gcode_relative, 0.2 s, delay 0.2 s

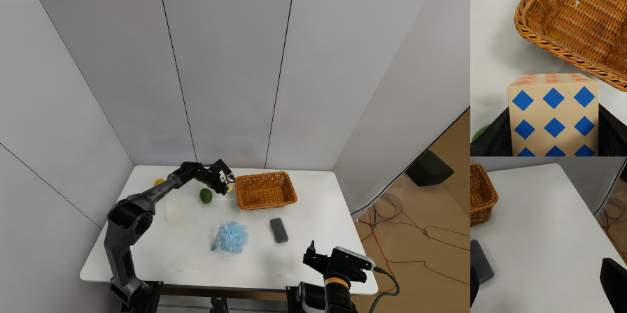R 110 -346 253, 83 -30 -48, -30 -95 7, 100. L 410 27 170, 31 -42 -85, -77 -64 3, 55. Camera -114 -50 915, 69 2 -73, 3 -100 0

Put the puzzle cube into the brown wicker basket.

T2 G91 G1 X4.9 Y-20.0 Z0.4 A-0.8 B-1.0 C-2.8 S14.2
